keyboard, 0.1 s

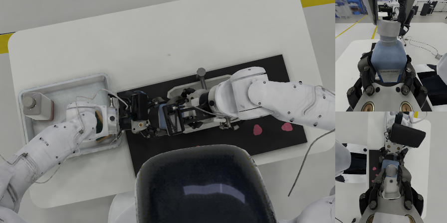R 17 1047 157, -68 74 -6, -24 -14 96, 32. L 12 1133 158, 99 10 8, 8 -1 -100, 72. Camera 1348, 0 99 15, 100 0 0

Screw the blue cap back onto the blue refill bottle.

R> a1 f1 l1 x32 L> x40
